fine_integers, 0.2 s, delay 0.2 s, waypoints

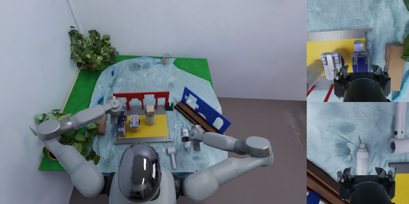R 392 -302 76, 26 2 -97, -7 100 0, 77. L 490 212 178, 17 0 -99, -3 100 0, 74. Camera -132 -40 1397, 55 1 -84, 2 -100 1
39150,-30202,7577,-1010,28799,183,7658,49009,21235,17820,-384,29715,20,7365

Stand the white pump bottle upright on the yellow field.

39068,-30147,7609,-1002,28796,179,7778,48327,21134,22114,-353,29692,64,7410
